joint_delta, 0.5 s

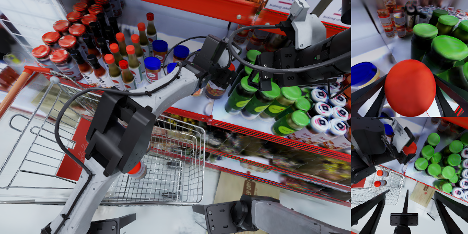R joints -12 78 97 -84 -7 -12, 277 -269 311, 45 2 -89, 2 -100 -1, 98. L joints -44 144 123 -10 10 6, 474 -269 129, 48 -71 -51, -82 -57 0, 82. Camera 61 -9 583, 45 -11 -88, -12 -99 6

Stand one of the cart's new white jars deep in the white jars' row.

L499480505549501501459
